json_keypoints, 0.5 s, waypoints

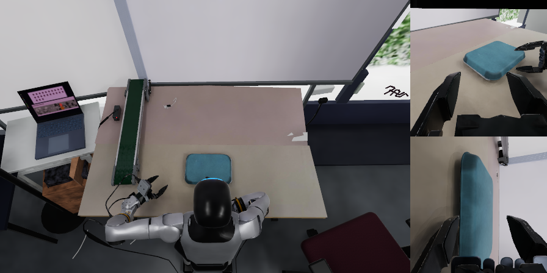R 248 14 54, 82 48 -32, 36 1 93, 63. L 219 217 135, 72 -68 -18, -69 -73 0, 60. Camera -193 7 1189, 53 1 -85, 2 -100 -1
{"right": {"points": [150.1, -43.0, 92.3, 233.7, 13.5, 15.2, 263.2, 14.6, 92.3]}, "left": {"points": [133.2, 297.9, 156.3, 191.7, 187.7, 135.1, 246.6, 246.0, 134.8]}}

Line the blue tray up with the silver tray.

{"right": {"points": [146.3, -49.2, 93.8, 226.9, 9.0, 14.8, 257.9, 11.4, 92.1]}, "left": {"points": [133.2, 297.9, 156.3, 191.6, 187.7, 135.3, 246.6, 246.0, 134.9]}}
